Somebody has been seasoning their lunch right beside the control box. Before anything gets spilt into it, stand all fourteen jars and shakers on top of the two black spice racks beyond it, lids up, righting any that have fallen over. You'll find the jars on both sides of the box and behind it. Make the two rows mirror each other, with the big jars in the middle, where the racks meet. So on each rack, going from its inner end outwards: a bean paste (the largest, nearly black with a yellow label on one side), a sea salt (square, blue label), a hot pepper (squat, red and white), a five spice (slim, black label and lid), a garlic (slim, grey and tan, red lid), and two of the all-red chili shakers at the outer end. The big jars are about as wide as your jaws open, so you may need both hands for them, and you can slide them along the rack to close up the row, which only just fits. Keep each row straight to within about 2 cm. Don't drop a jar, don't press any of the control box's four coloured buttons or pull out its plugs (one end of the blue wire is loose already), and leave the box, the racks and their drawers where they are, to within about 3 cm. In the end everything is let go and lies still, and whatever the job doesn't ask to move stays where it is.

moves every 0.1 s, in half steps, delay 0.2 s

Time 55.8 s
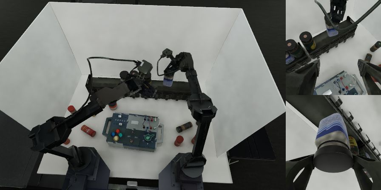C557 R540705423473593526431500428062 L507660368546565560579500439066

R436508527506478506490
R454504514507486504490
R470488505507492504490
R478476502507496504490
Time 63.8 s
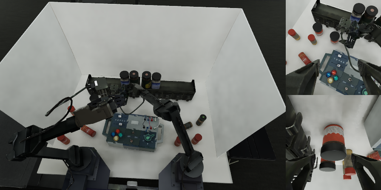C557 R454749396441581503496501400067 L457666347481575563596500529066

R507506499
R504506500
R505506498
R505506498
R504504500
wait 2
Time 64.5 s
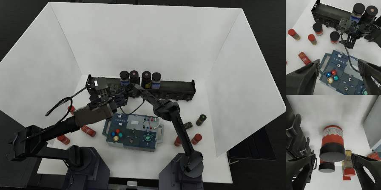C557 R454750396442581503496501400067 L457666347481575563596500529066

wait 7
R497520501 L519494503502512496500
R497540501 L532486508506524494500
R495560502 L569472514514548487500
R491570500 L599456518518568483500
R479560500 L619444520529580484500
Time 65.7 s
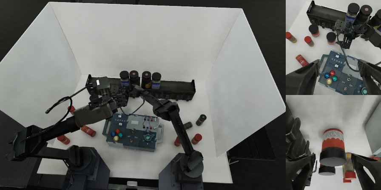C557 R454754396442581503496501400067 L461665348488574566598499519066

R467542503 L628434523537582486500
R456520502 L615434518541572490500
R451506499 L599440514541560495500
R453496495 L570456510531542496500
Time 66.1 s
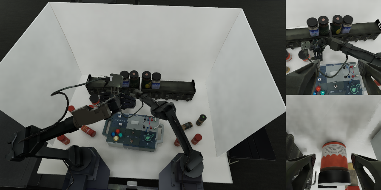C557 R452765397442582502495500400067 L481658352526562574596494472066

R459498496 L548470507524528497500
R461492497 L525482504513514498500
R462492498 L511492501505506498500
R467492498 L502494501
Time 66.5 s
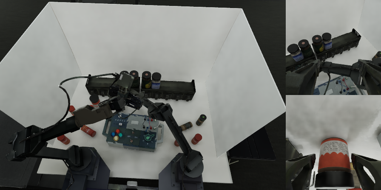C557 R446767397442582502495500400067 L493651353546548575585500448066

R470492498 L501496503
R477490497 L500494500
R481490497 L499494502
R485488499
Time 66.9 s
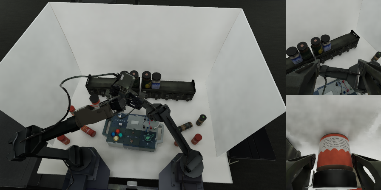C557 R443767397442582502495500400067 L494651353547547575585500447066

R486490497
R486490497
R487492495
R488492496502500501460
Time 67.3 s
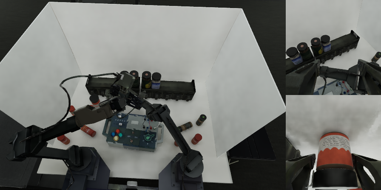C557 R442767397442582502496500400067 L494651354547547575584501446066

R496498495500500500460
R497496501502500501460
R497496501502500501460
R496494500502500501460 L500496500
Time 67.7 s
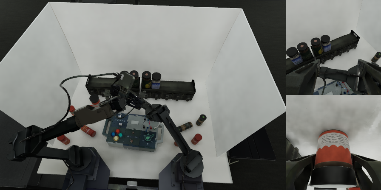C557 R441766397442582503496500400062 L494651354547547575584500446066

R500478500
R500456500
R504430500
R507404504503496499490
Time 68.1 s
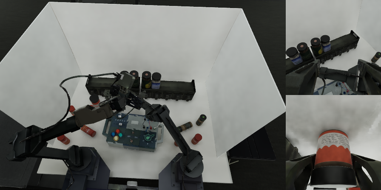C557 R441766397443582503496500400062 L494651354547547575584500446066

R532374508503492499490
R553356510502490496490
R584344522501490498490
R608350527499488497490
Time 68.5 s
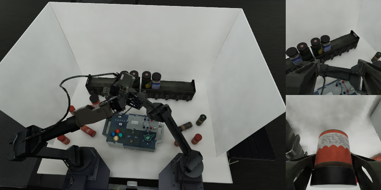C557 R443754395444583499500499400062 L494651354547547575584500446066

R625362537500488500490
R632368538500486504490
R632374536501488507490
R634376537503490508490
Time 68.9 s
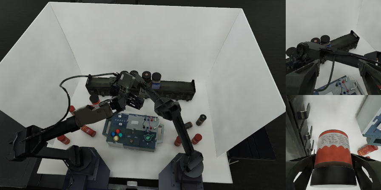C557 R459732398446584493509497400062 L494651354547547575584500446066

R637382536505494507490
R641386534505496507490
R647400535506500506490
R651410535504504505490
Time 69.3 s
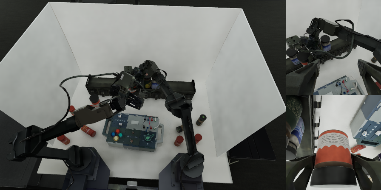C557 R482715404445583489515497401062 L494651354547547575584500446066

R658428538504510505490
R662442540505514503490
R662466540504518500490
R664480541504520497490
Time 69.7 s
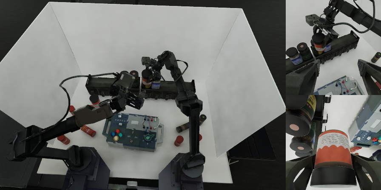C557 R508704411443582491512497401062 L494651354547547575584500446066

R646506541502520496490
R630532541501518494490
R591576546501514498490
R561600548501508503490
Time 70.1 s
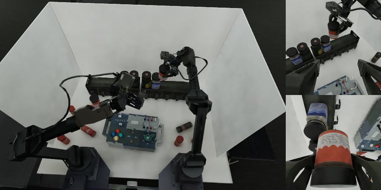C557 R534702418444583499500499400062 L494651354547547575584500446066

R529608544502506505490
R506606535501504507490
R495582522499502506490
R494564511497502505490
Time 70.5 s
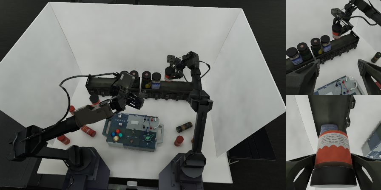C557 R543717426444583504495501400062 L494651354547547575584500446066

R498536504
R500520500
R500512496
R502510496
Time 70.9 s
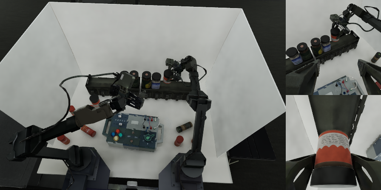C557 R542726429443582505493501400062 L494651354547547575584500446066

R500508496
R502506496
R501504498
hold
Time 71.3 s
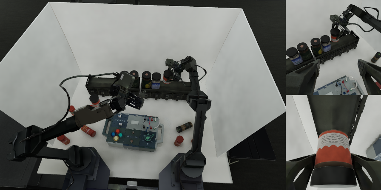C557 R542726429442582504494501400062 L494651354547547575584500446066

hold
R504500500
R506498501
hold
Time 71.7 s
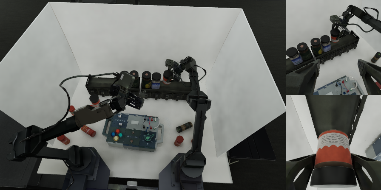C557 R542727428442581504494500400062 L494651354547547575584500446066

hold
hold
hold
hold
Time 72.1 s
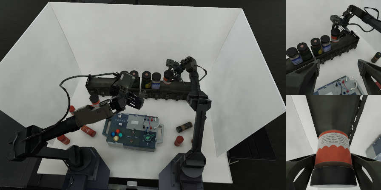C557 R542727429442581504493500400062 L494651354547547575584500446066

R491516500 L512504486499510502500
R485532499 L522508475495520504500
R484552501 L539514455493534505500
R482562500 L551516441490544506500
R483564498 L546512447492540503500
R483558498 L538510459495530502500
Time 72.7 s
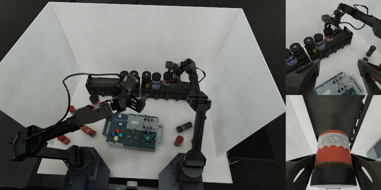C557 R542733429442581504493500400062 L498652349555550567576502435066

R479544498 L522506475496516500500
R476530499 L511504488496508498500
R478518499 L505502491
R483510498 L503500495
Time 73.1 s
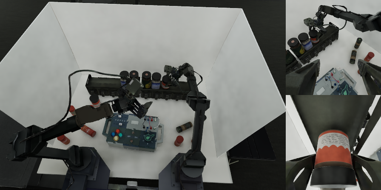C557 R541741429442581504493500400062 L503654343564553556566501424066

R488504498 L500500496
R490502497
R492500498
R492502498
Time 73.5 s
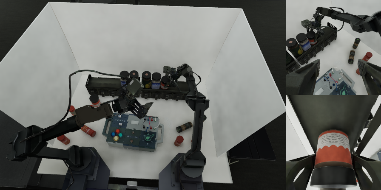C557 R539743429442581504493500400062 L504654343565553555565500424066

R492498498502498501514
R496500498500498500505
R500498500500500500504
hold
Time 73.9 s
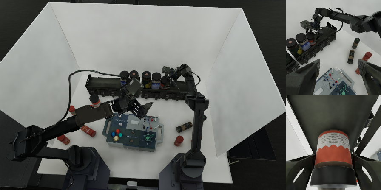C557 R538743428442581504494500400063 L504654343565553555564500423066

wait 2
R512498499
R519496499
R531494501
R540490501
R554480501
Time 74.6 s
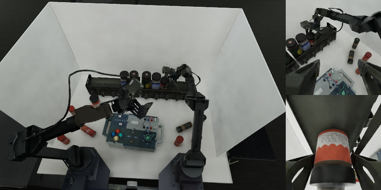C557 R538743428442581503495500400065 L504654343565553555564500423066

R561472500
R567456502
R567446502503504499500
R575442483489520494500
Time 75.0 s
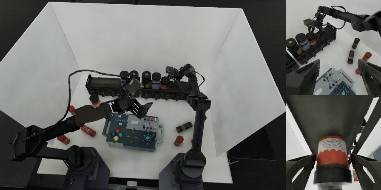C557 R545742427441581502495498400065 L504654343565553555564500423066

R581444466477536488500
R580458443464554483500
R576474429457564479500
R569484421458570478500
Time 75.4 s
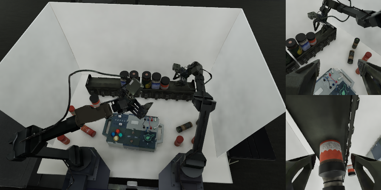C557 R556735423445584501480488403065 L504654343565553555564500423066

R566492417458574476500
R564494416466576475500
R566498413468578474500
R567498411476580474500
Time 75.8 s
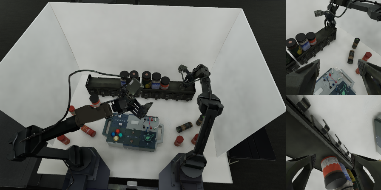C557 R567733409457590498438469427065 L504654343565553555564500423066

R567502407479582471500
R568504405484582471500
R567506402488582471500
R567508402494584472500
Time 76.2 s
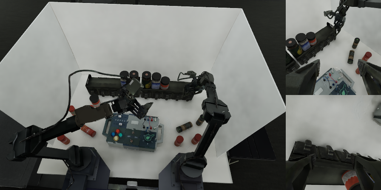C557 R576733394472596501408473473065 L504654343565553555564500423066

R568510400499584472500
R570514401506582472500
R569520399509580471500
R565530412511570474500
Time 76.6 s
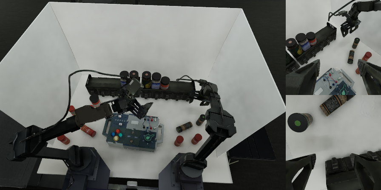C557 R586734377491599508404489525065 L504654343565553555564500423066

R559540423510560476500
R546548447507538483500
R532550469503520490500
R519534485500508496500
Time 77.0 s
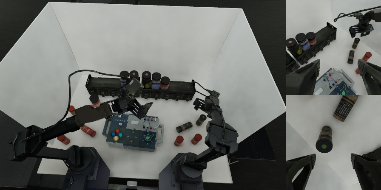C557 R596737364510598515422498563065 L504654343565553555564500423066

R513524489
R508520489
R508520489
R508520489
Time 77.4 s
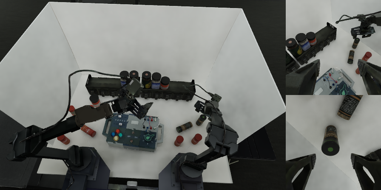C557 R598740362514597518425499567065 L504654343565553555564500423066

R508520489
R505514491
R504506497
R500506496
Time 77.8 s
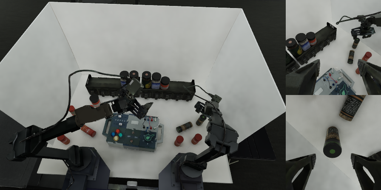C557 R599742361514598516426500567065 L504654343565553555564500423066

R500502500
hold
hold
hold
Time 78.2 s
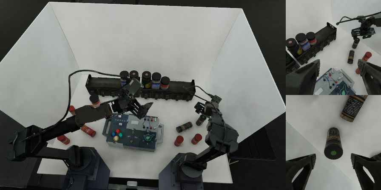C557 R599743361514598515426500567065 L504654343565553555564500423066

hold
R503516504
R503532506
R507548508
R507556508
R506550506
R504540505
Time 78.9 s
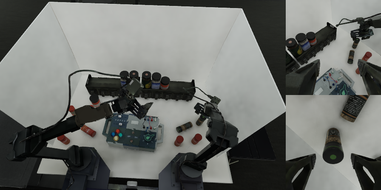C557 R600748362514598515426500567065 L504654343565553555564500423066

R502524501
R500510500
R499504497
hold
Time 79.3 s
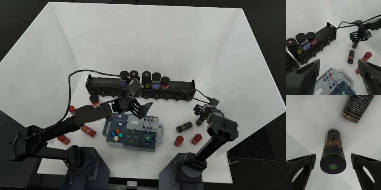C557 R600754363514598515426500567065 L504654343565553555564500423066

R499500497500500500460
R499500497500500500460
R499500497500500500460
R498500499500500500460
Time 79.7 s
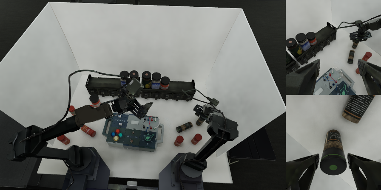C557 R601755363514598515426500567046 L504654343565553555564500423066

R500498500500500500460
R500498500500500500460
R497476501
R498454499
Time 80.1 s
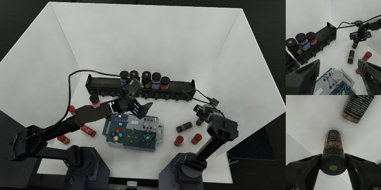C557 R601755363514598515426500567040 L504654343565553555564500423066

R489418526501484498490
R480394555503470499490
R459384598505442498490
R444386624504422500490
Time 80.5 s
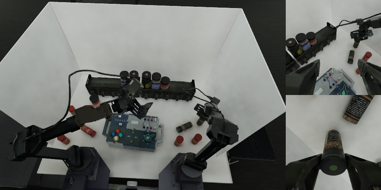C557 R600748363513598513423502564040 L504654343565553555564500423066

R434394633506412501490
R431404631504410502490
R430414624504410502490
R428416623504410502490
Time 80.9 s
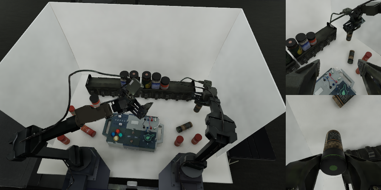C557 R591731381505598518403501522040 L504654343565553555564500423066

R426426615504410502490
R423432611504408502490
R422444606504410502490
R420452605505410503490
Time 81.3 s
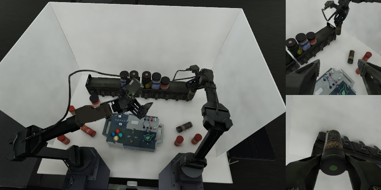C557 R581719401494599516406500467040 L504654343565553555564500423066

R418464595505418503490
R419472584505426503490
R426486572507440504490
R432498561509450505490
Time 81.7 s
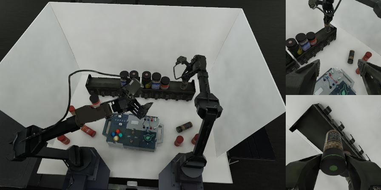C557 R569715417486599510435498424040 L504654343565553555564500423066

R447506540508468502490
R462510525508480502490
R476498515508488502490
R481486510507494504490
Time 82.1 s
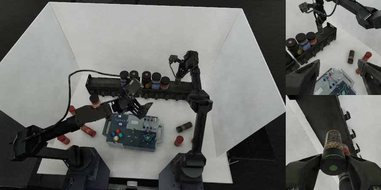C557 R561720426483598506457498410040 L504654343565553555564500423066

R486480506505496503490
R486478506505496503490
R484474505506496501490
R486476506506496501490
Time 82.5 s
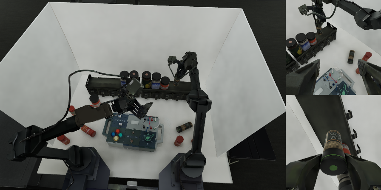C557 R560722427482598506459498409040 L504654343565553555564500423066

R488476505506496501490
R487480502
R493486501
R498486499
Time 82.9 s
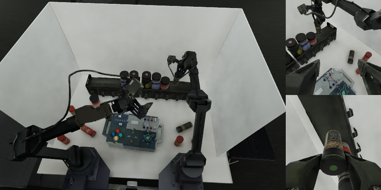C557 R559720428482598507460499408040 L504654343565553555564500423066

R502488501
R500488500
R500492500
R502494501
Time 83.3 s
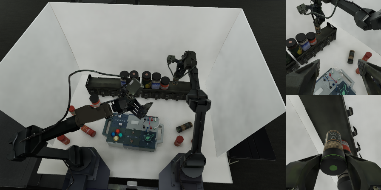C557 R558720428482598508460500408040 L504654343565553555564500423066

hold
hold
hold
hold
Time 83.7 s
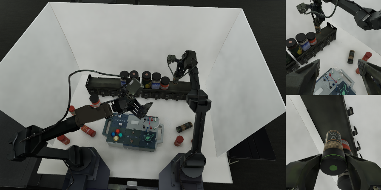C557 R558719428482598508461500408040 L504654343565553555564500423066

R491520500
R479536500
R479558498
R482570495
R487560495
R486544497
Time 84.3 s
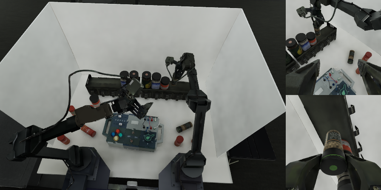C557 R556725428482598509461501408040 L504654343565553555564500423066

R488526496
R491516495
R496514495
R496510495
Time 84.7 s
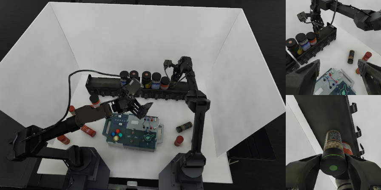C557 R554730428482598510461502408040 L504654343565553555564500423066

R498510495
R500508496
R499508497497500501514
R498504499498502499512
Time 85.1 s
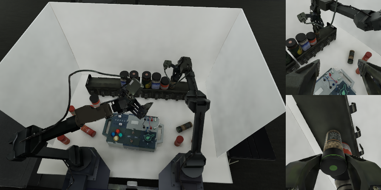C557 R554731428482598509461501408040 L504654343565553555564500423066

R498504499498502499511
R498504499
hold
hold
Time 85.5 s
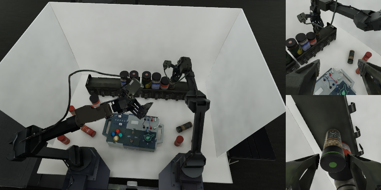C557 R554731428482598509460501408051 L504654343565553555564500423066

hold
R507484499 L484504501493490501500
R511466497 L470508500485482503500
R517440493502500501500 L439514500473464504500
R524416492 L416516496464450504500
R500416487504494505500 L398516496463436505500
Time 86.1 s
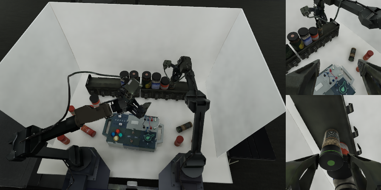C557 R554729427482598507461499408052 L500656343559558556571496429066

R469428481503486506500 L389518496463428505500
R415444473503474511500 L385518496469422506500
R368458467506464514500 L383516495475420509500
R335470458508456515507 L387516492483418511500
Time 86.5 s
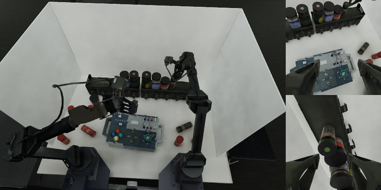C557 R552718424479598506464498407052 L482660343533573560593485466066

R327484454509454516507 L387516490488416514500
R332490454513454518508 L394512491496416516500
R336494454517454518500 L396512491500416521500
R337502453516464522506 L414510491507428522500
